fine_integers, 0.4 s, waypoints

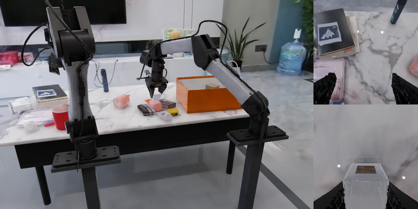R 444 -17 29, 17 4 -98, 19 -98 -1, 43. L 364 377 202, 70 0 -71, 0 -100 1, 79. Camera -694 234 456, 90 -20 -38, -22 -97 -1
44414,-1749,2861,-30925,-3025,-2696,4304,36378,37696,20228,28987,78,11954,7915

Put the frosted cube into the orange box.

44323,-2363,8240,-30475,-2829,-3757,0,36361,37654,20163,29047,26,11974,7938
